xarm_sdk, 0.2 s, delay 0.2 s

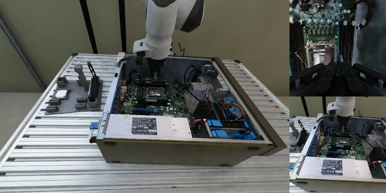R 269 111 78, -18 -6 -98, -85 -49 19, 4. Camera 709 295 453, -62 -32 -72, -50 86 5
arm.set_servo_cartesian([269.0, 110.5, 78.2, 169.3, 1.8, -60.3])
arm.set_gripper_position(37)

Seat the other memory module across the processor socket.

arm.set_servo_cartesian([265.7, 110.3, 76.0, 168.8, 1.9, -60.4])
arm.set_gripper_position(1)
